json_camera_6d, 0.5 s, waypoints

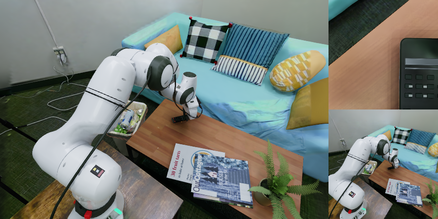R 141 51 1144, 2 71 71, 30 67 -68, 46. Camera 887, -1 -69 -73
{"arm": {"position": [0.141, 0.051, 1.144], "rotation": [0.954, -0.227, 0.194, 0.297, 0.671, -0.679], "gripper": 0.046}}

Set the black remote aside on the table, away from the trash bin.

{"arm": {"position": [0.142, 0.049, 1.142], "rotation": [0.954, -0.224, 0.201, 0.301, 0.691, -0.657], "gripper": 0.037}}
